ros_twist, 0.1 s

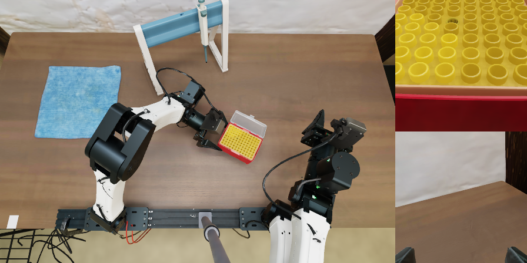R 270 -372 239, 91 -41 -10, -42 -91 -6, 57. L 258 -101 78, -43 -83 -36, -89 45 3, 81. Camera 61 -5 788, 30 -1 -95, 0 -100 1

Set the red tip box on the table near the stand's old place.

right_twist: {linear: {x: 0.001, y: 0.008, z: 0.000}, angular: {x: 0.00, y: 0.00, z: 0.00}}
right_gripper: {position: 0.058}
left_twist: {linear: {x: 0.052, y: -0.124, z: 0.010}, angular: {x: -0.04, y: 0.00, z: 0.17}}
left_gripper: {position: 0.040}
